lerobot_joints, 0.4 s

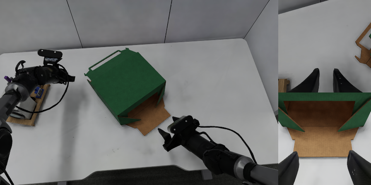R joints 37 78 -16 5 -22 -6, 249 -128 105, 67 47 -58, 58 -81 0, 61. L joints -1 109 -74 -9 26 20, 479 261 111, 54 -11 -83, -26 -96 -5, 16. Camera 12 -15 845, 45 -2 -89, -5 -100 0
{"right_j1.pos": 36.7, "right_j2.pos": 77.8, "right_j3.pos": -15.5, "right_j4.pos": 5.5, "right_j5.pos": -21.5, "right_j6.pos": -6.1, "right_grip.pos": 61, "left_j1.pos": -0.5, "left_j2.pos": 109.4, "left_j3.pos": -74.2, "left_j4.pos": -9.2, "left_j5.pos": 25.7, "left_j6.pos": 19.9, "left_grip.pos": 16}

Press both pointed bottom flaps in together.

{"right_j1.pos": 36.7, "right_j2.pos": 77.8, "right_j3.pos": -15.5, "right_j4.pos": 5.5, "right_j5.pos": -21.5, "right_j6.pos": -6.1, "right_grip.pos": 60, "left_j1.pos": 1.9, "left_j2.pos": 125.6, "left_j3.pos": -101.6, "left_j4.pos": -36.3, "left_j5.pos": 50.9, "left_j6.pos": 55.0, "left_grip.pos": 26}
